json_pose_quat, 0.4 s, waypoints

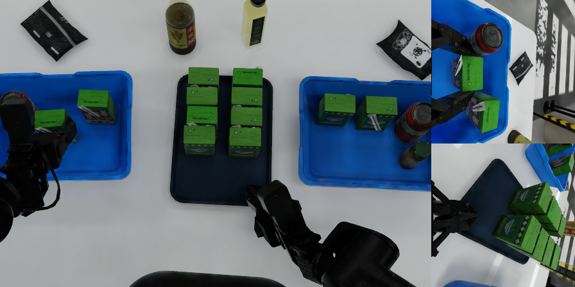R 373 -79 20, 60 40 -69, 56 -83 1, 0. L 494 340 87, 70 6 -71, 9 -100 0, 65. Camera 134 -10 1176, 28 1 -96, 3 -100 0
{"right": {"position": [0.373, -0.079, 0.020], "rotation": [0.112, -0.879, -0.270, -0.377], "gripper": 0.000}, "left": {"position": [0.494, 0.340, 0.087], "rotation": [0.016, -0.923, -0.042, -0.382], "gripper": 0.065}}

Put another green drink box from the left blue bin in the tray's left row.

{"right": {"position": [0.367, -0.082, 0.012], "rotation": [0.110, -0.882, -0.273, -0.367]}, "left": {"position": [0.493, 0.338, 0.098], "gripper": 0.045}}
